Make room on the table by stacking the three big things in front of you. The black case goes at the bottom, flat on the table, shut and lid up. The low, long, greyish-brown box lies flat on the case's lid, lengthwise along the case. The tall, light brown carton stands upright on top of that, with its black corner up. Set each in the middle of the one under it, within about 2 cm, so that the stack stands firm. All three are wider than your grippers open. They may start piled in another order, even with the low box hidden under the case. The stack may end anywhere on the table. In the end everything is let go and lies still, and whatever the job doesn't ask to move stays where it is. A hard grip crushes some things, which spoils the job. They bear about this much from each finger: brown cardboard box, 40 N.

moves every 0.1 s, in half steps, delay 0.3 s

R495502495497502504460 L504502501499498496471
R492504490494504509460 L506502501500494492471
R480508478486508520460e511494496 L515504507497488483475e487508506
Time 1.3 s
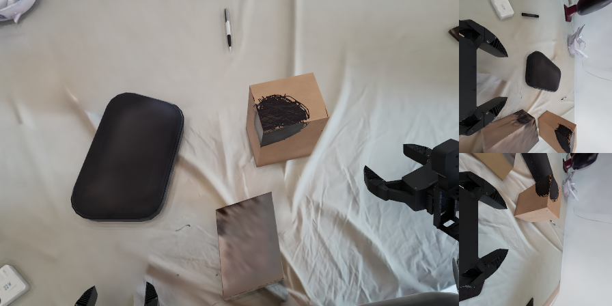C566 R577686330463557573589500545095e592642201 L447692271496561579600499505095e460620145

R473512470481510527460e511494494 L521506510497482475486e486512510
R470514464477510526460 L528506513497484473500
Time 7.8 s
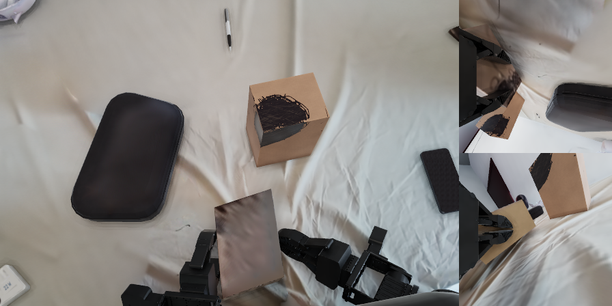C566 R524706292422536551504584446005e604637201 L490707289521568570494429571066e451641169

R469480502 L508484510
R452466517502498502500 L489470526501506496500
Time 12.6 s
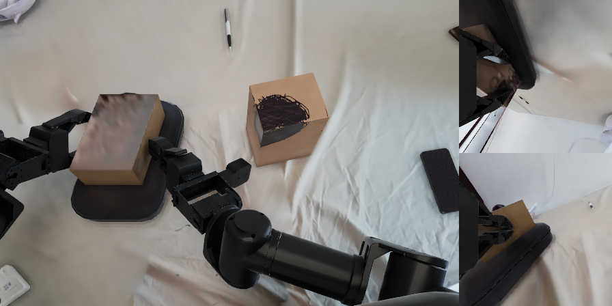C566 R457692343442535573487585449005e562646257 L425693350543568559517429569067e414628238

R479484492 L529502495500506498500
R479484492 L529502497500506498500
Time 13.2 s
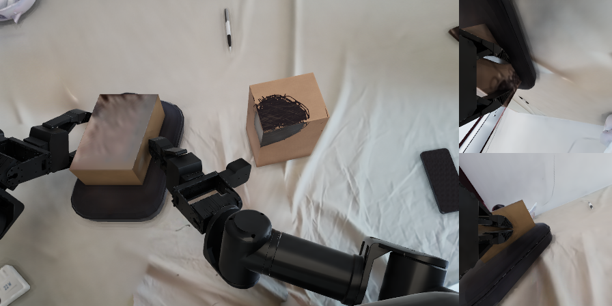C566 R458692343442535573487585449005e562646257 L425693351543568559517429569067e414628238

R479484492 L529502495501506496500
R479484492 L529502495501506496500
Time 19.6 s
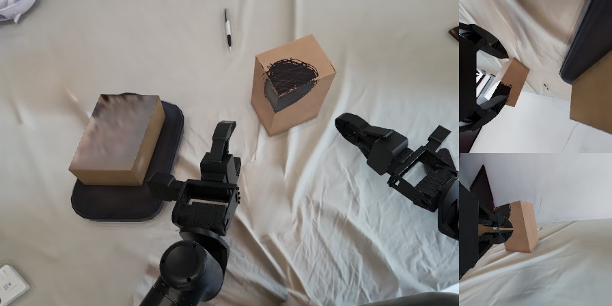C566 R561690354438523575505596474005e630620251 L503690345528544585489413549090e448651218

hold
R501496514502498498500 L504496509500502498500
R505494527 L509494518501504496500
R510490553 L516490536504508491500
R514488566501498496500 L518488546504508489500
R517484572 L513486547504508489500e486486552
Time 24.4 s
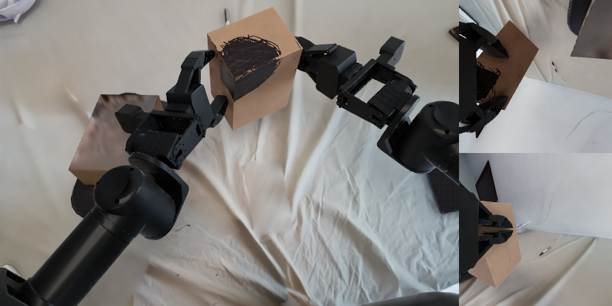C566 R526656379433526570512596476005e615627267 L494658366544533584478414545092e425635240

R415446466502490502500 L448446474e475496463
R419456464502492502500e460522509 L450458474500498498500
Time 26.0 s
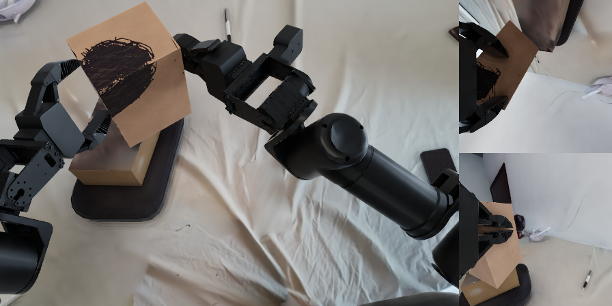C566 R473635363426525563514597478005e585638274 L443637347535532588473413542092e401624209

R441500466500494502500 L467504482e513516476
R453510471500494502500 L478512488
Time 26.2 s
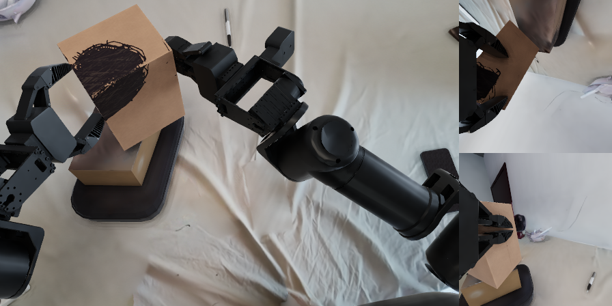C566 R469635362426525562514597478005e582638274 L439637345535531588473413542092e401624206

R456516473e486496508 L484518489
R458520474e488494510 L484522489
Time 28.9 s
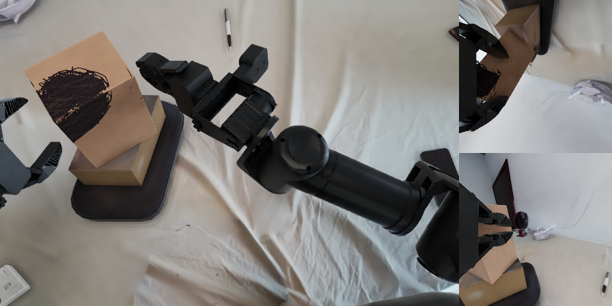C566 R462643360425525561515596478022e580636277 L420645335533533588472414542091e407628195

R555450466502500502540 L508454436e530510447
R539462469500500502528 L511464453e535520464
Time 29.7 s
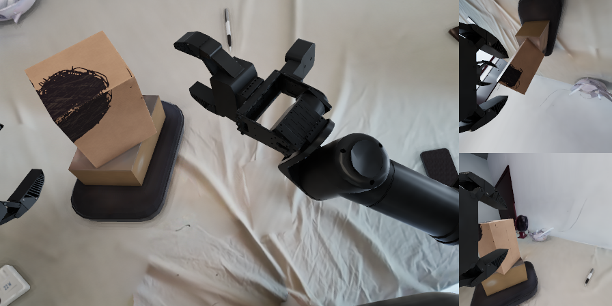C566 R477631353425525561514597478094e595635273 L421633319533532589472414542091e413629181

hold
hold
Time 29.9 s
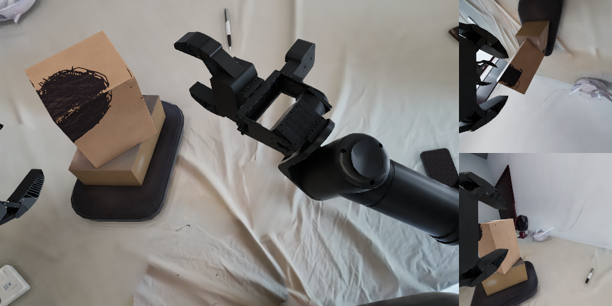C566 R477632353425525561514597478094e595635273 L421633319533532589472414542091e413629181

hold
hold
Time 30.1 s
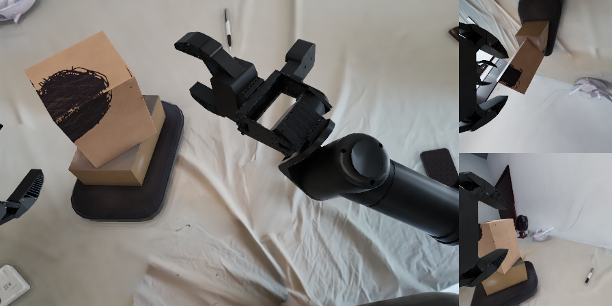C566 R477632353425525561514597478094e595635273 L421633319533532589472414542091e413629181

hold
hold
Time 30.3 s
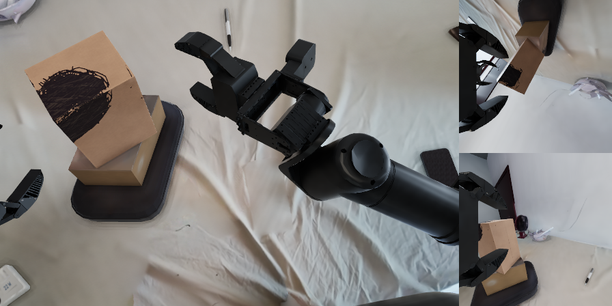C566 R478632353425525561514597478094e595635273 L421633318533532589472414542091e413629181

hold
hold
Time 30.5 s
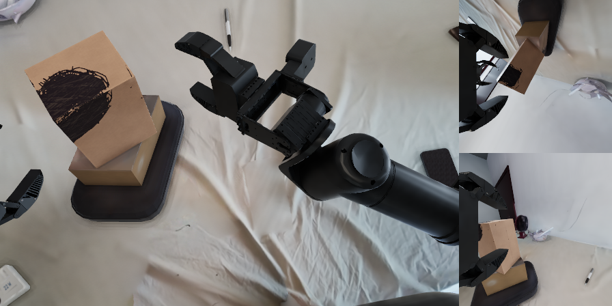C566 R478632353425525561514597478094e595635273 L421633318533532589472414542091e413629181

hold
hold
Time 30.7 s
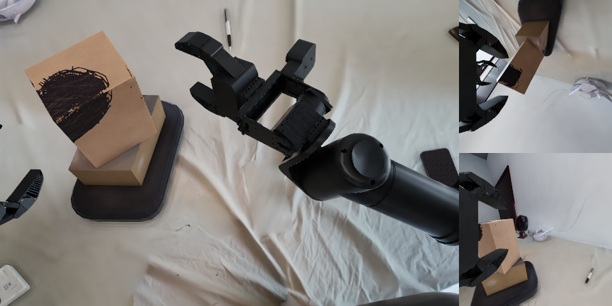C566 R478632353425525561514597478094e595635273 L421633318533533589472414542091e413629181

hold
hold
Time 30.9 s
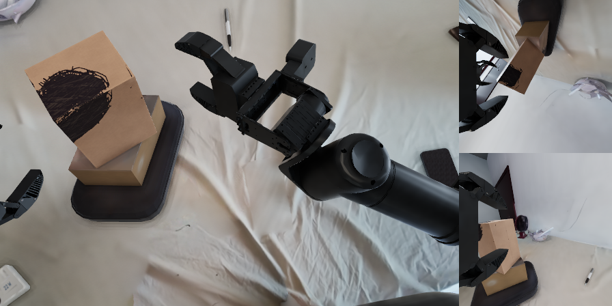C566 R478632353425525561514597478094e595635273 L421633318533533589472414542091e413629181

done
